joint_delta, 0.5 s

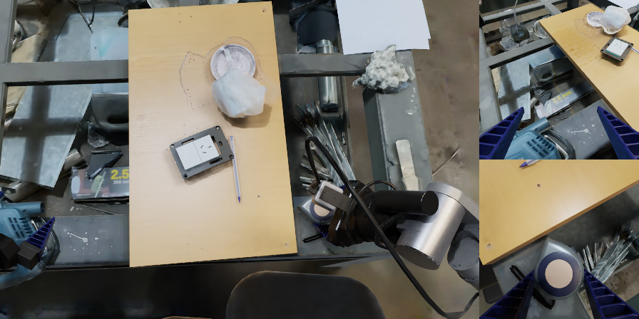R joints -25 -56 14 -138 -72 86 -99, 296 -125 4, 20 49 -85, 93 -37 0, 64. L joints 66 51 70 -130 126 52 136, 245 418 147, 75 -30 -59, -38 -92 -1, 103. Camera 136 37 928, 27 2 -96, 6 -100 0

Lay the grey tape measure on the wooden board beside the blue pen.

R339524513491432581626482
